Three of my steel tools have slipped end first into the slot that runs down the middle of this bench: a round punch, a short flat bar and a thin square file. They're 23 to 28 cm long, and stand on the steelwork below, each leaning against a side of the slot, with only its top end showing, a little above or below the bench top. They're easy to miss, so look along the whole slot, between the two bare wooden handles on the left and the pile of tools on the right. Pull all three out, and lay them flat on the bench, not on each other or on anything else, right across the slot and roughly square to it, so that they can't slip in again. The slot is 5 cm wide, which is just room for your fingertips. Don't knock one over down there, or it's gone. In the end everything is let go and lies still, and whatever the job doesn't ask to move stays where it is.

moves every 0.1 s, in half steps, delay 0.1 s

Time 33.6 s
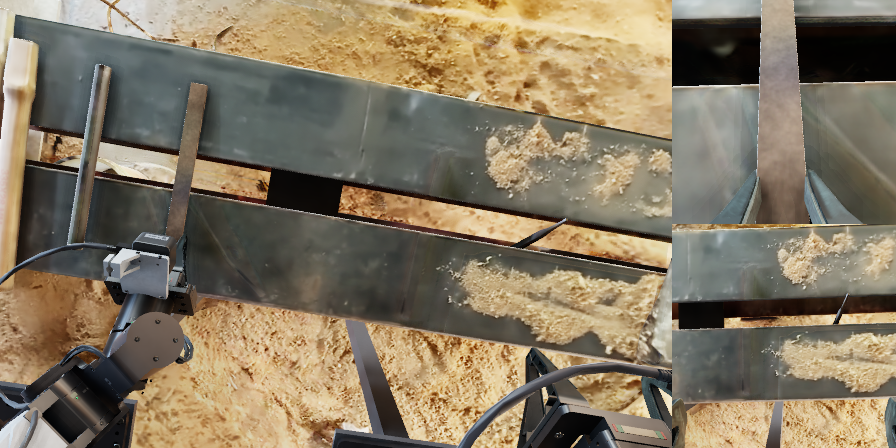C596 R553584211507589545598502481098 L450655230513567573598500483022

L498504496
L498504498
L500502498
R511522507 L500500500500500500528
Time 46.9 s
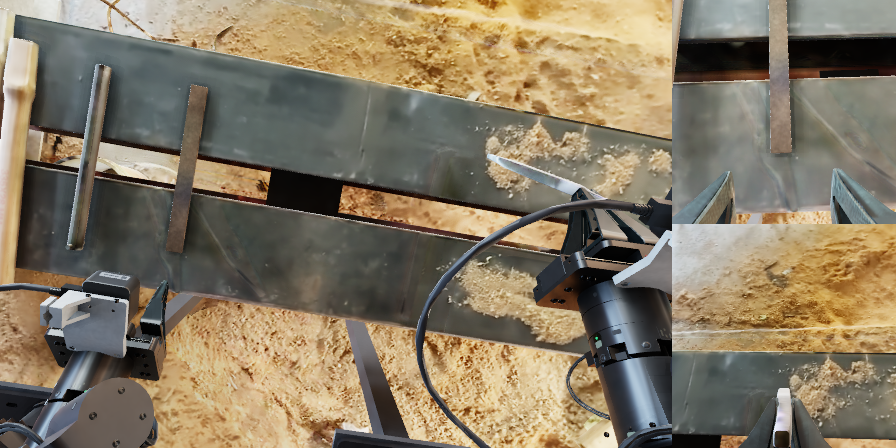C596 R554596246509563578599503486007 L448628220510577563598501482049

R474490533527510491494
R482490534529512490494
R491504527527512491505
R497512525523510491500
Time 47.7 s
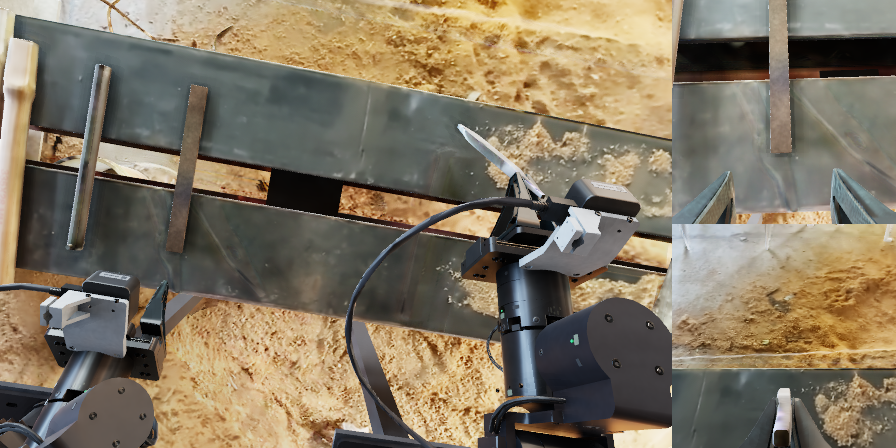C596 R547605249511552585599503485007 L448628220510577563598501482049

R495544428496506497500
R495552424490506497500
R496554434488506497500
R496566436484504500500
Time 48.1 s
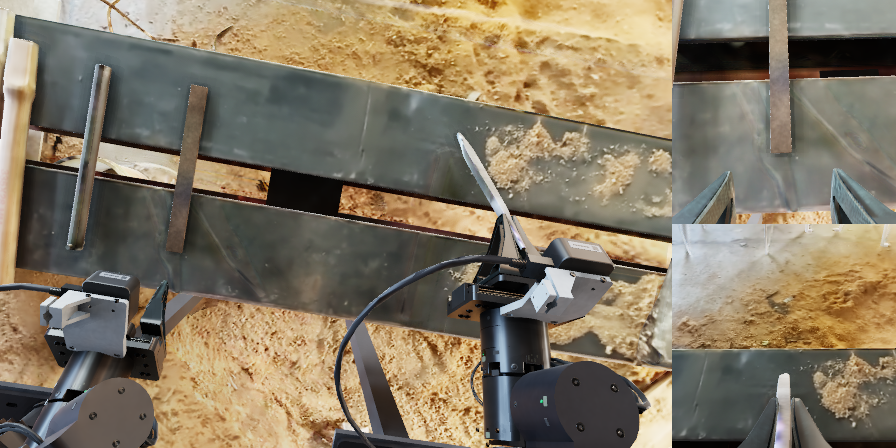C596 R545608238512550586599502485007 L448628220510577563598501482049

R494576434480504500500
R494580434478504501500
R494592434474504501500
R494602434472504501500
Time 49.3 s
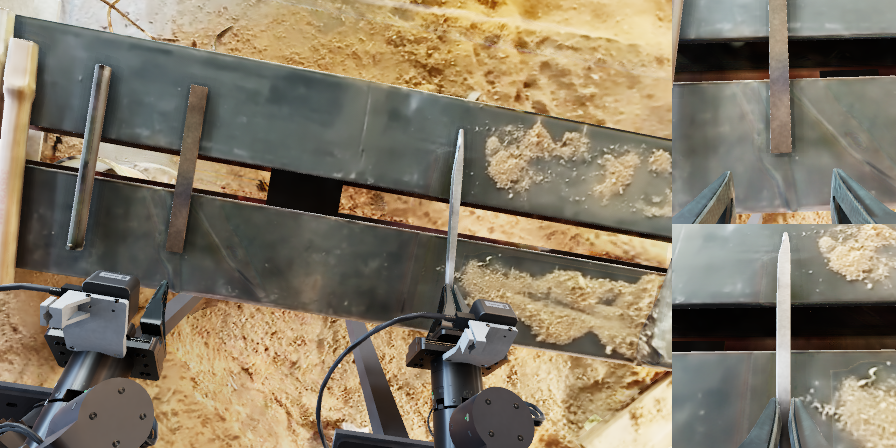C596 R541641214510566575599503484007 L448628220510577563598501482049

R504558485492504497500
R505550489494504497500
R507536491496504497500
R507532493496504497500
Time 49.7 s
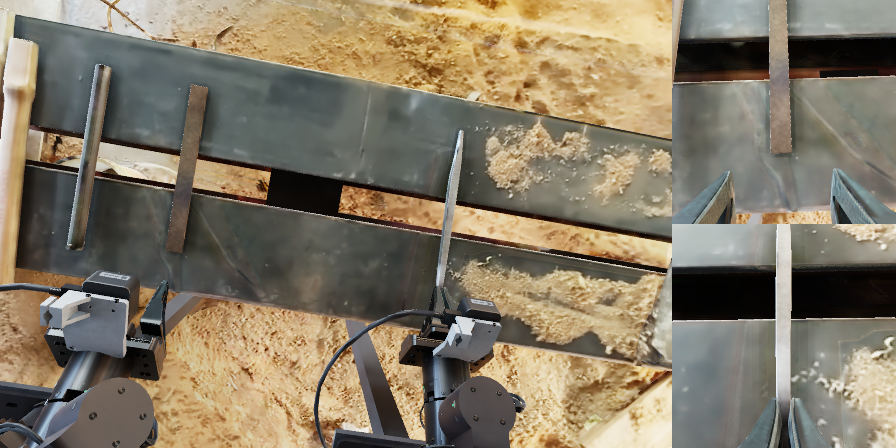C596 R540649212510568573599503484007 L448628220510577563598501482049

R505528495496504497500
R505530495496504497500
R507528493496504497500
R507528493495504495500
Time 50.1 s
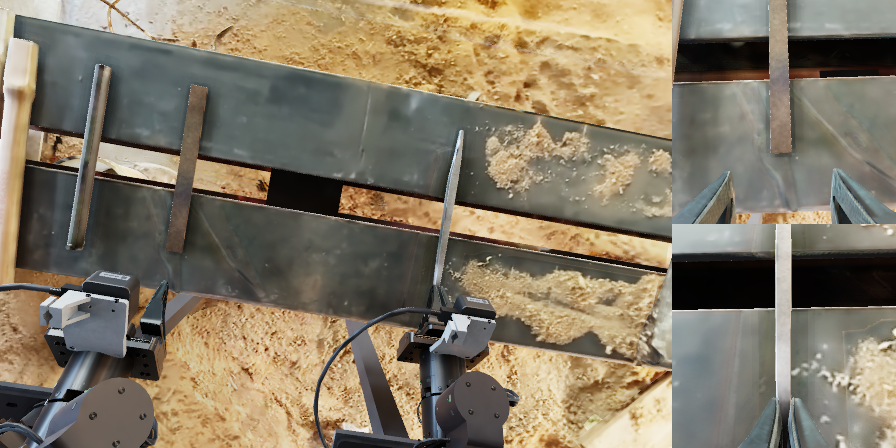C596 R540651212510568573599503484007 L448628220510577563598501482049

R505528493495502495500
R505528493493504495500
R507520493495504495500
R507516493496504497500
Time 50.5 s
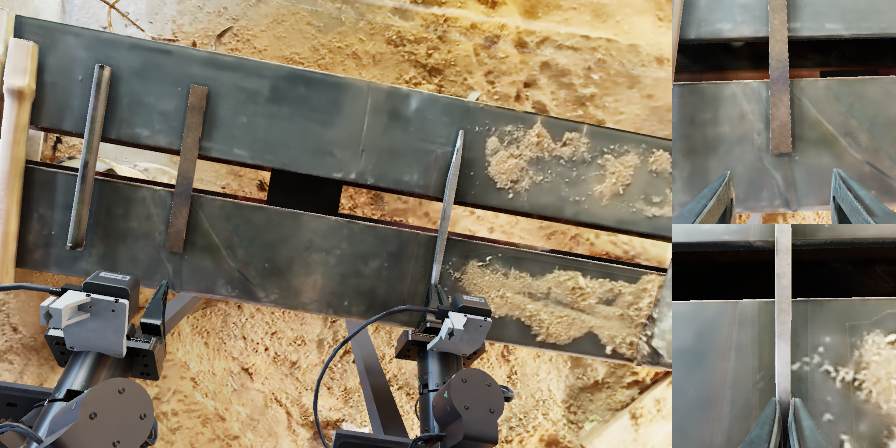C596 R540654211510568573599503484007 L448628220510577563598501482049

R507512493496502497500
R507512495496502497500
R505512495496502497500
R505512495495502495500
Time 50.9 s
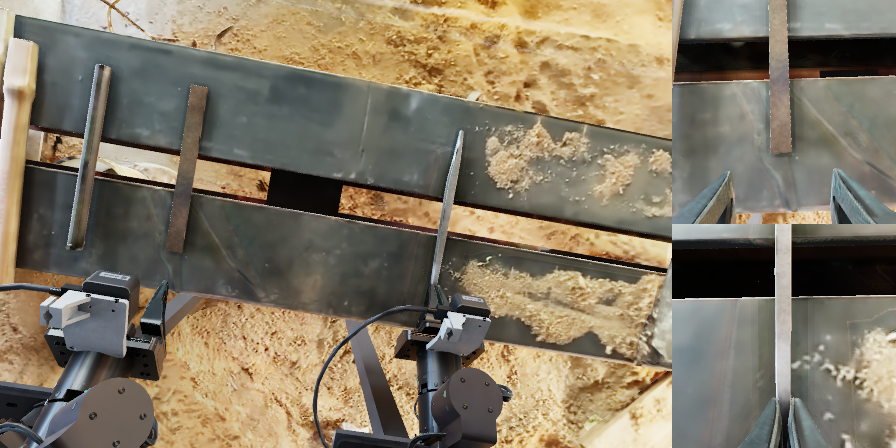C596 R540654212510568573599503484007 L448628220510577563598501482049

R505510493496502497500
R505508493496502497500
R505506493
R503506496
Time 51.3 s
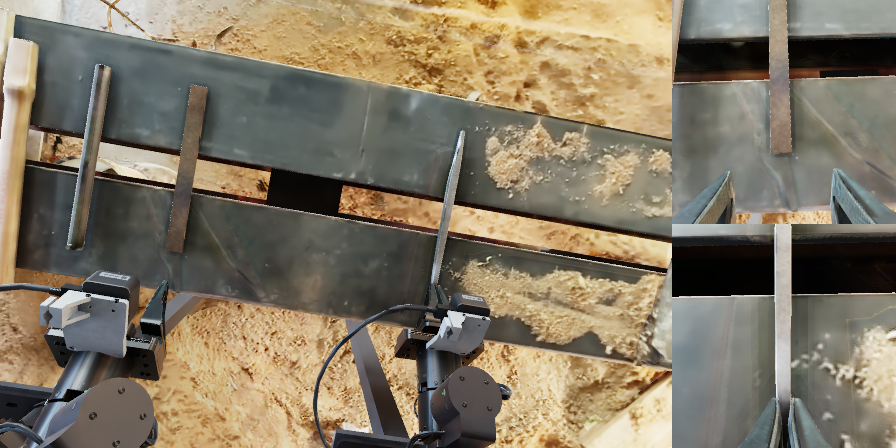C596 R541655211511568573599502483007 L448628220510577563598501482049

R501506496
R501506496
R500504496
R500504496
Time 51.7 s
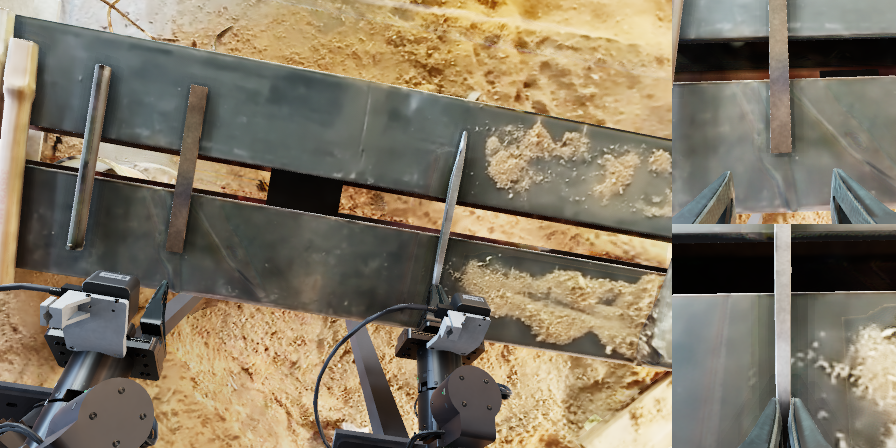C596 R541655211512568572598501483007 L448628220510577563598501482049

R500504496
R500504496
R500504496
R498502496
R498502498
R498502498
R500502498498500500535
R500502498498500500535
R498498502500500500522
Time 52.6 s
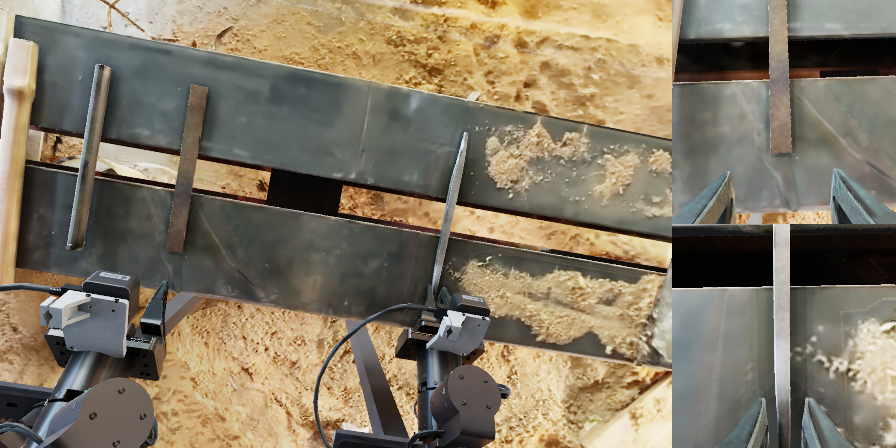C596 R541656210512570571598501482040 L448628220510577563598501482049

R499494504
R499494506
R499492506
R499492506
R499472504
R499450504
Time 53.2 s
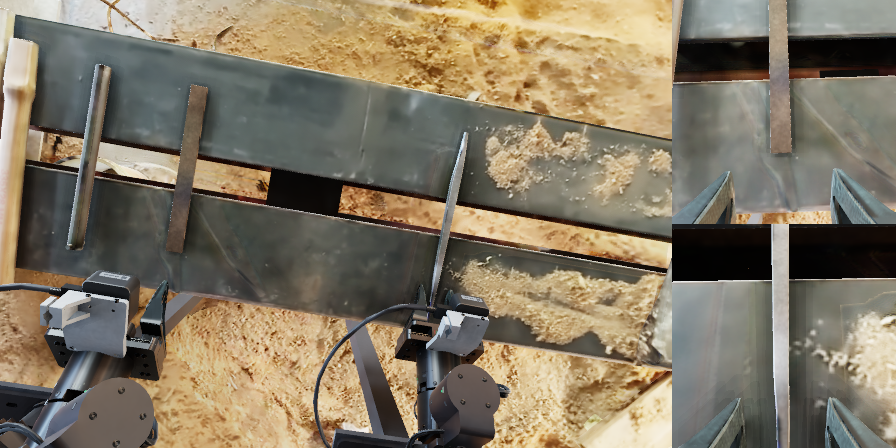C596 R541656210513570570598500482041 L448628220510577563598501482049

R498416496496500502500
R496398486488500503500
R493402463474500505500
R489422441461500507500
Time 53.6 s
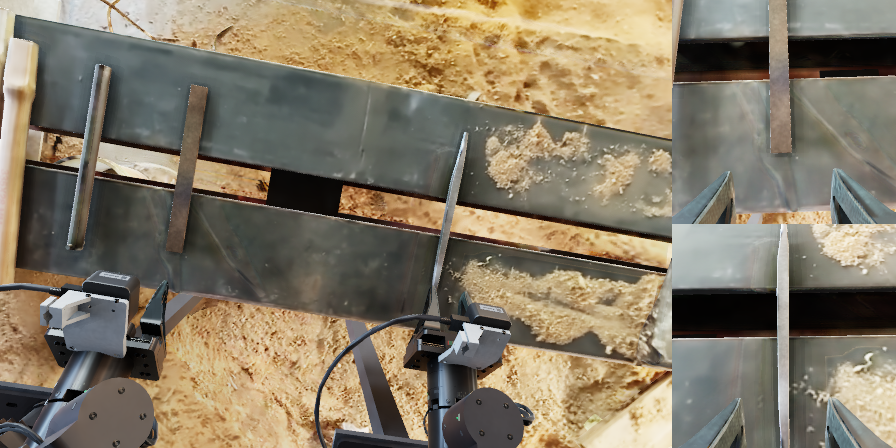C596 R542638213513565575598501482041 L448628220510577563598501482049

R488458435457500509500
R489478441461500509500
R492502453470500506500
R494510466480500504500
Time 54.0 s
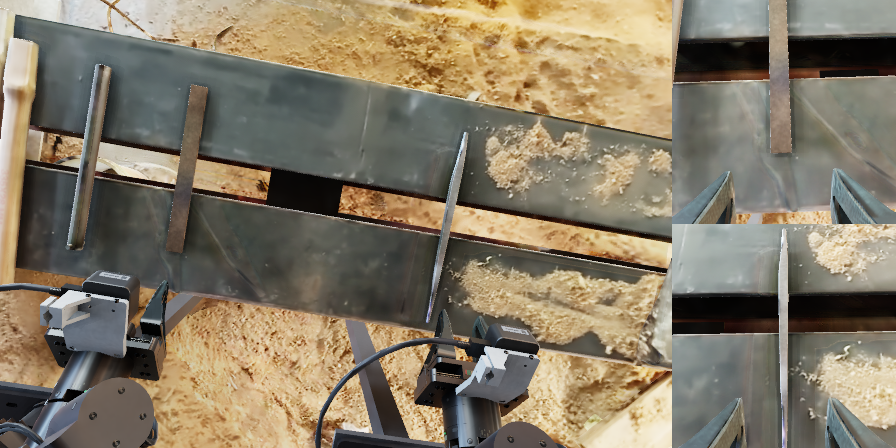C596 R541627208512574567598500482041 L448628220510577563598501482049

R496508480488500503500
R497500490494500503500
R500496496
R500492500
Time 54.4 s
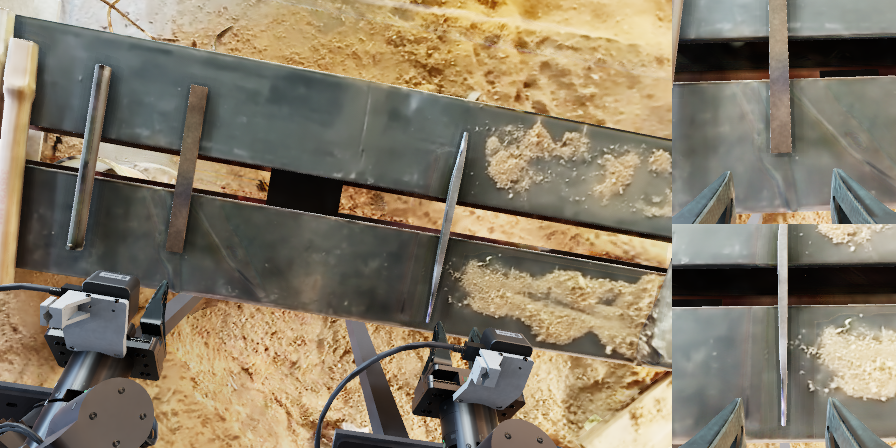C596 R540629204511578561598500482041 L448628220510577563598501482049

R500492502
R500492502
R500496502
hold
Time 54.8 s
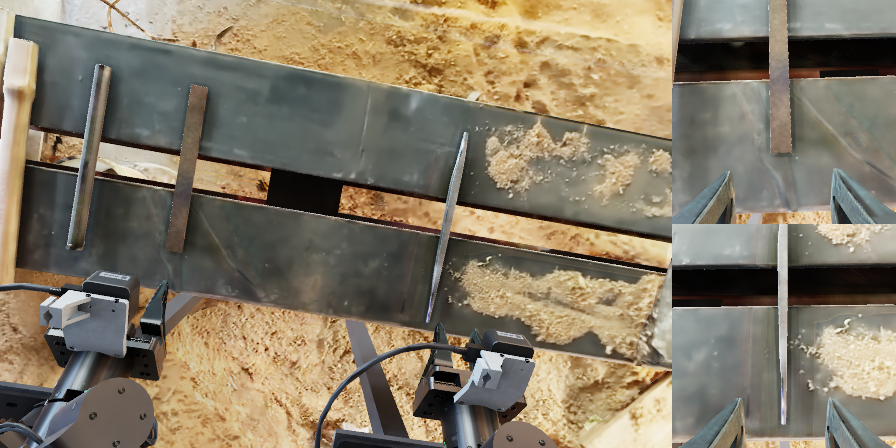C596 R540628204511578561598500482041 L448628220510577563598501482049

hold
hold
hold
hold
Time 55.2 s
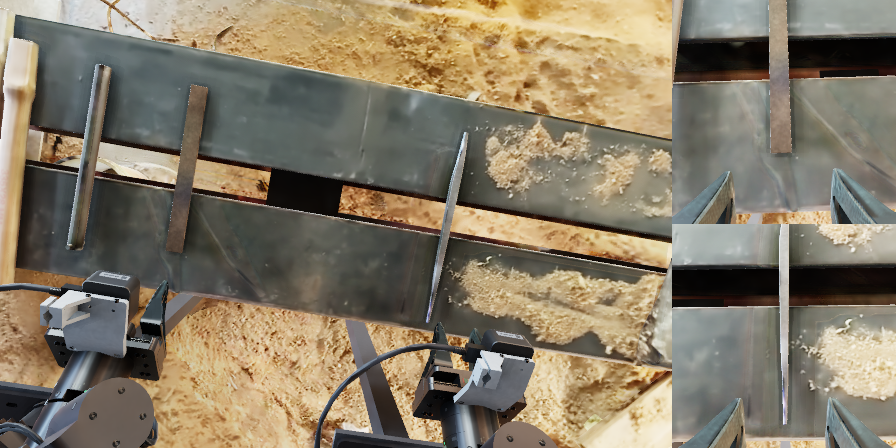C596 R540628204510578561598501483041 L448628220510577563598501482049

hold
hold
hold
hold
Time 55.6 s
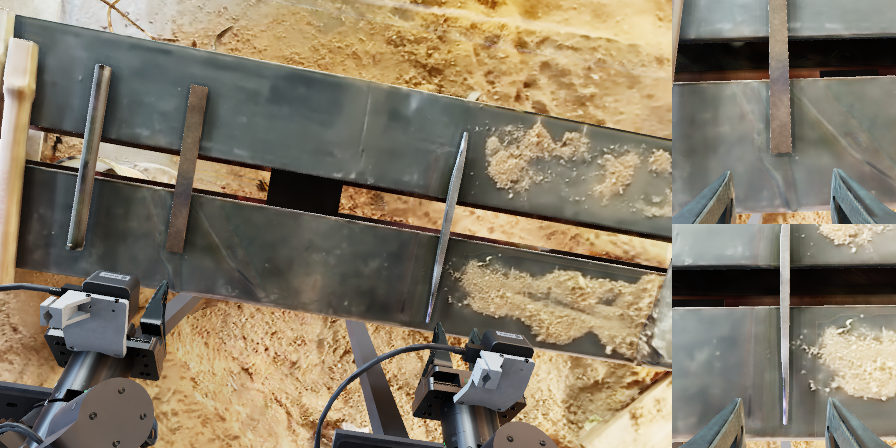C596 R540628204510578561599501483041 L448628220510577563598501482049

hold
hold
hold
hold
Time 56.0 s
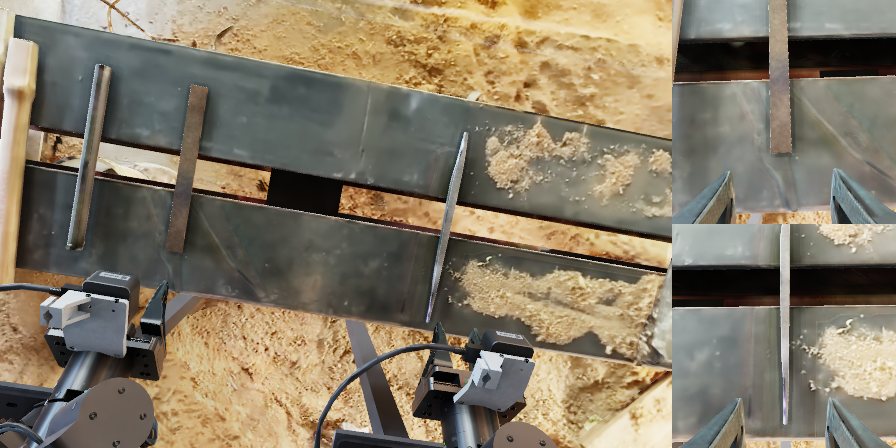C596 R540628204510578561599501483041 L448628220510577563598501482049

done
